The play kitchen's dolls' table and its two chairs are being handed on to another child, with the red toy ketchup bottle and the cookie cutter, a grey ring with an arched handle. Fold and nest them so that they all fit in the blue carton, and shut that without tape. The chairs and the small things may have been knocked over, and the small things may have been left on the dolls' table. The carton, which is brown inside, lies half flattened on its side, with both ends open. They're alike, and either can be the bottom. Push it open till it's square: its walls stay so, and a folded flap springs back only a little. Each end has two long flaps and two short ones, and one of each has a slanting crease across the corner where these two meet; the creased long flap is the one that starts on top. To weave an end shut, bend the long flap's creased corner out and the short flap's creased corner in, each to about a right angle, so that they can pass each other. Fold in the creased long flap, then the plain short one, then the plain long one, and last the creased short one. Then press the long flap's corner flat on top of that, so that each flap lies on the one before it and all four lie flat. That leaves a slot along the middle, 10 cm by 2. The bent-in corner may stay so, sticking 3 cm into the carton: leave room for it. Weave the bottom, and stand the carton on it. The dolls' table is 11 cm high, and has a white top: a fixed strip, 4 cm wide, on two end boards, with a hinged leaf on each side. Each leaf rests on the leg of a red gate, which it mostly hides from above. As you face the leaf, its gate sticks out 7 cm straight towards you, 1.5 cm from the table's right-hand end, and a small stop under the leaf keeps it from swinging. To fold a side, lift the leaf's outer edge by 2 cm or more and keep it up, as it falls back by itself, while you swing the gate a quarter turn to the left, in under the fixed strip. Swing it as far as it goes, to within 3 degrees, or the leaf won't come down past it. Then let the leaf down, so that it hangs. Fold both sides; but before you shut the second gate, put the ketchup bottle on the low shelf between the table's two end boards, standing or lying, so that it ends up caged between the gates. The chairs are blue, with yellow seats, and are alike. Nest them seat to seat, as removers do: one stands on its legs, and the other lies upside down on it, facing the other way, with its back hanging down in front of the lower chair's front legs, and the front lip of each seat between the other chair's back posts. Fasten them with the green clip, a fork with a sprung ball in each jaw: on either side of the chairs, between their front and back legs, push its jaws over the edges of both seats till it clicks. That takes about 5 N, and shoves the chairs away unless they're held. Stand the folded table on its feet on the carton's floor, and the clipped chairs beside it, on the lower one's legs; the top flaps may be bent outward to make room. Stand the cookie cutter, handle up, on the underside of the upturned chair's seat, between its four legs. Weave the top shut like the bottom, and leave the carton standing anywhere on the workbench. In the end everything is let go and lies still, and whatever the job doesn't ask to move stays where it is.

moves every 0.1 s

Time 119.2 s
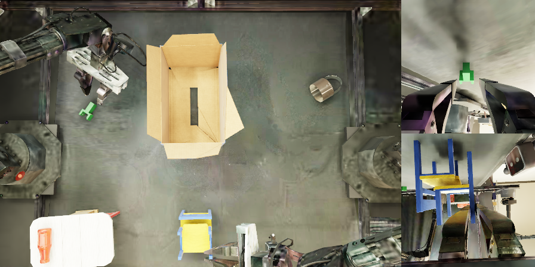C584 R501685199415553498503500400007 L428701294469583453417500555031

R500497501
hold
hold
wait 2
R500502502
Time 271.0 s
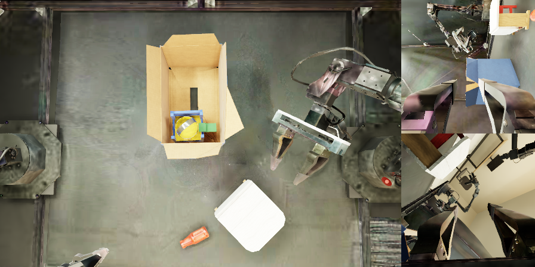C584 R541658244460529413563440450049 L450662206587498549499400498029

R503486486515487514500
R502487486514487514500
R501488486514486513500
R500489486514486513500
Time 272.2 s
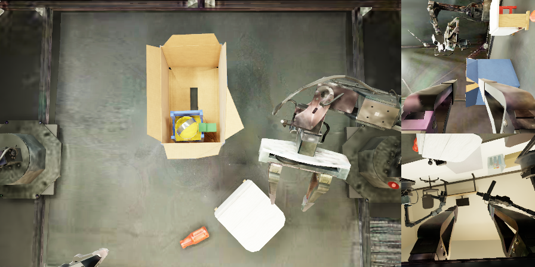C584 R539650230486553417598494479049 L450662206587498548499400498029

R494498491505491505500
R494498491505491505500
R494499492505491505500
R495499493504492505500
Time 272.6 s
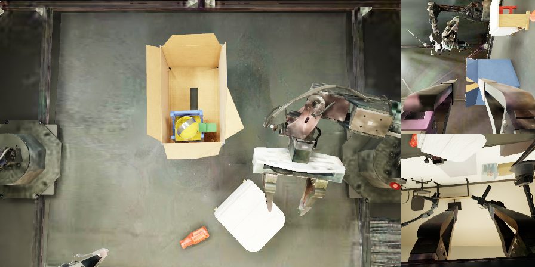C584 R538650228491557418599500489049 L450662206587498548499400498029

R496499495502495504500
R497499497501497502500
R498499498
R499499498
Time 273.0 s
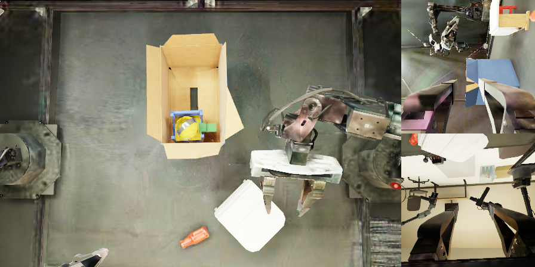C584 R538650227492558419600501491049 L450662206587498548499400498029

R499499498
R499499498
R499499498
hold
hold
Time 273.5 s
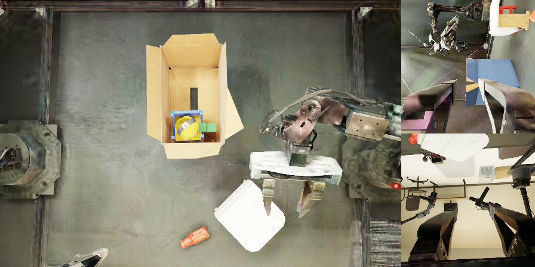C584 R537650227492558419600502492049 L450662206587498548499400498029

hold
R495500493503494504500
R491500487506487508500
R489500482508483510500
R488500482508482511500
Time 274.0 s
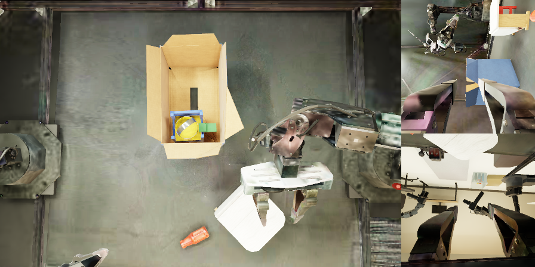C584 R535650222499563422599512508049 L450662206587498548499400498029

R487500482508482511500
R487500482508482512500
R486500482508482512500
R486500482508482513500
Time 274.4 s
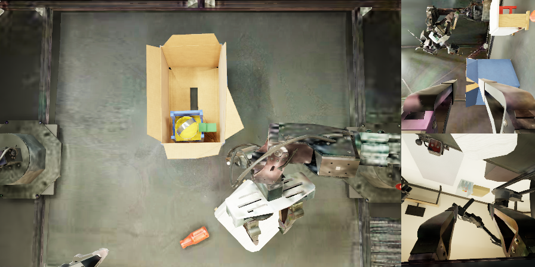C584 R530651216507570429592524532049 L450662206587498548499400498029

R486500482507483513500
R486500481507483513500
R485500482507483514500
R485500481507482514500
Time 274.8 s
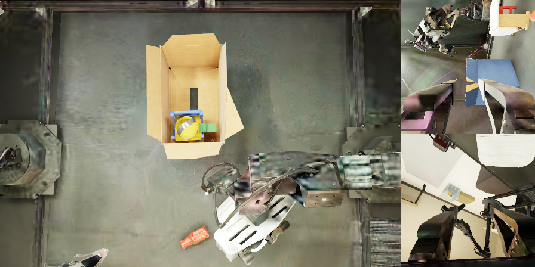C584 R525651209510577437577534554049 L450662205587498548499400498029

R484501482507482514500
R484502483507483514500
R483505484507483513500
R483507486507483513500
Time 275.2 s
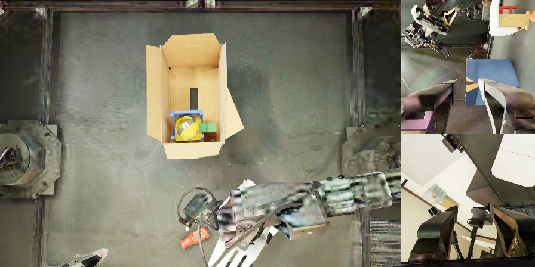C584 R519654202511583445557540572049 L450662205587498548499400498029

R483510488508482513500
R483512490508482513500
R483516493509482512500
R483519495509482511500
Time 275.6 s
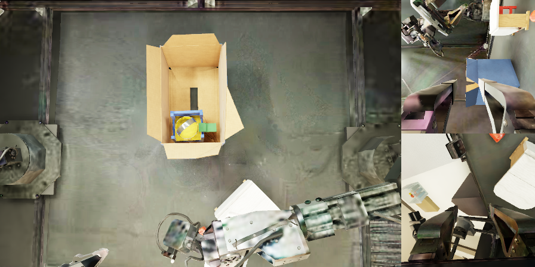C584 R514660199511589456533538586049 L450662205587498548499400498029

R483524499510482509500
R483528503511482509500
R483531505511482508500
R483532506511481507500
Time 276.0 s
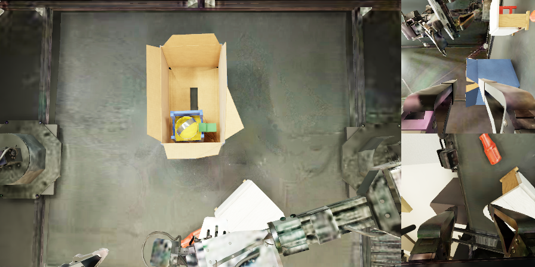C584 R508672199512595470507529595049 L450662205587498548499400498029

R483532507511481506500
R483531506511481506500
R483530506510481505500
R483529506510480505500
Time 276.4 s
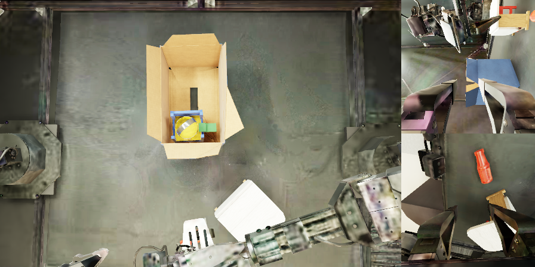C584 R503685201513598486482516597049 L450662205587498548499400498029

R488516505507488504500
R489513504506489504500
R489513504506489504500
R489514504506488503500
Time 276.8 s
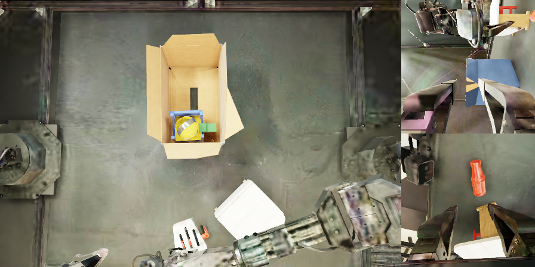C584 R500694203513599496466508594049 L450662205587498548499400498029

R492506502504492503500
R493503502503494503500
R492503502503494503500
R492503502503494503500
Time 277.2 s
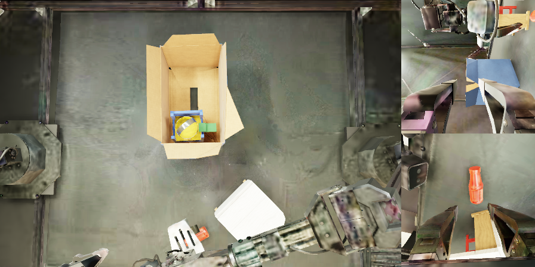C584 R498698203513599501458504591049 L450662205587498548499400498029

R493501502502495503500
R494500502502495502500
R494500501502496503500
R494500501502496503500
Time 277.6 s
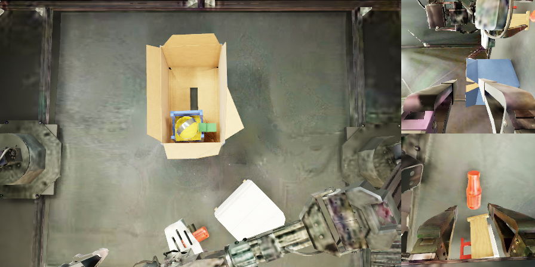C584 R497701204512599504453502588049 L450662205587498548499400498029

R494498501502496503500
R495496501501497502500
R496493500
R497492501
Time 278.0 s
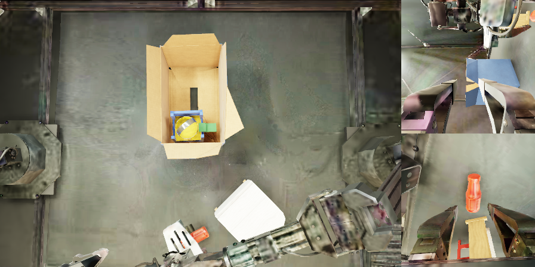C584 R496703204512599506450501586049 L450662205587498548499400498029

R497491501
R497491501
R498492500
R498493500
R498493500
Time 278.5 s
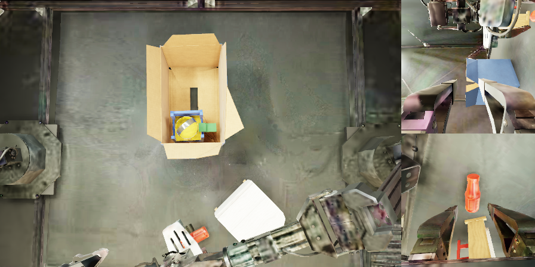C584 R496702204511599506450500586049 L450662205587498548499400498029

R498493500
R499495500
R499497500
hold
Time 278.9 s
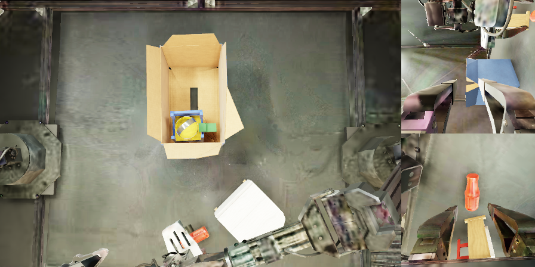C584 R496701204510599506449500586049 L450662205587498548499400498029

hold
hold
R501512501500503500500
R501523501499505500500
R502530502500504499500
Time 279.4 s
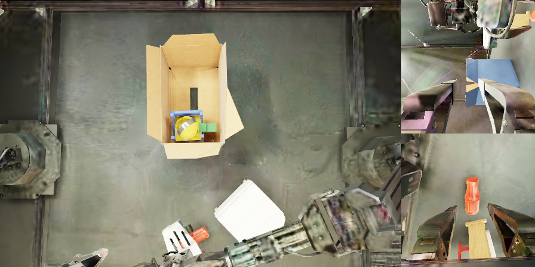C584 R495703203508600505451500587049 L450662205587498548499400498029

R505533504500502498500
R506528505501501497500
R506521505501501496500
R506516505501501496500
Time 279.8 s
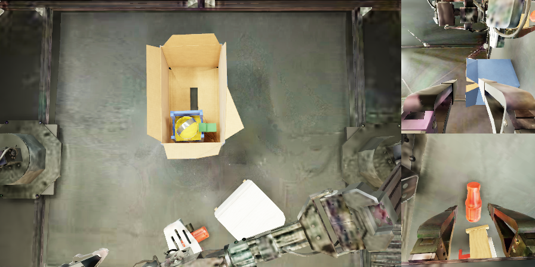C584 R495707203507600504452500588049 L450662205587498548499400498029

R506515505501501496500
R506514504501501497500
R506514504501501497500
R504510503501501497460
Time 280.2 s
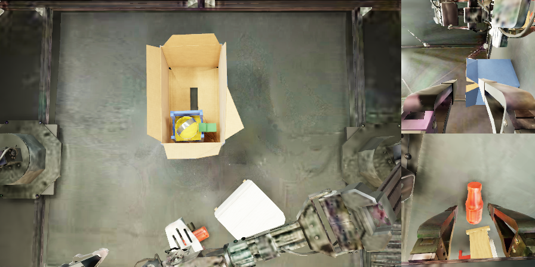C584 R496709203509599505452500588042 L450662205587498548499400498029

R502507503501501498460
R501503502500501499465
R500501501500501500472
R500501501500500500472
